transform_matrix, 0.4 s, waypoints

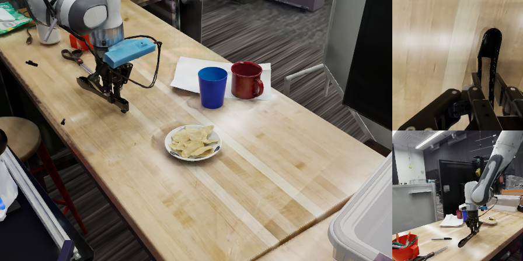R 390 90 34, -2 -2 -100, -99 -11 2, 21. Camera -95 -855 690, 51 62 -60, 77 -64 0
matrix: 0.110 -0.994 -0.020 0.390 -0.994 -0.110 -0.018 0.090 0.016 0.021 -1.000 0.034; gripper: 0.021

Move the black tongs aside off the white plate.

matrix: 0.136 -0.991 -0.003 0.397 -0.991 -0.136 0.002 0.093 -0.002 0.002 -1.000 0.021; gripper: 0.000
